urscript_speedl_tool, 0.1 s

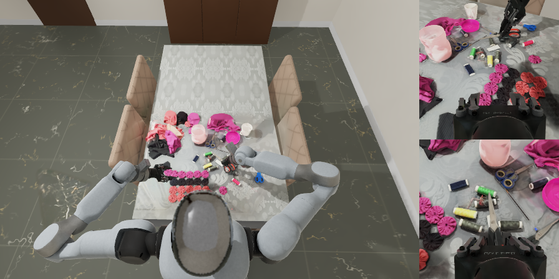R 82 1229 576, -28 90 33, 77 1 64, 27. L -208 1158 474, 62 72 30, 46 -1 -89, 58. Camera 1306, 0 86 51, 100 0 0

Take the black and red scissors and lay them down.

speedl(in_tool([0.086, -0.196, -0.008, 0.48, 0.01, -1.14]), a=5) # right
rq_move(255) # right
speedl(in_tool([0.172, -0.098, 0.154, -0.69, -0.29, 0.96]), a=5) # left
rq_move(154) # left
